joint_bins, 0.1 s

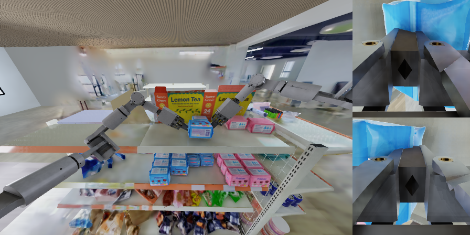R joints 17 42 -1 -68 125 76 40, 658 -220 425, 7 53 -85, 1 -85 -53, 0. L joints 10 83 -56 -62 -84 73 -58, 658 -60 420, -1 -84 -55, -3 -55 84, 0. Torso joints 128. Base. Camera 96 -1 769, 90 2 -44, 1 -100 -1

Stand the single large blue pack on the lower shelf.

128 126 128 124 130 127 129 0 130 127 128 122 129 128 123 0 128 128 128 128
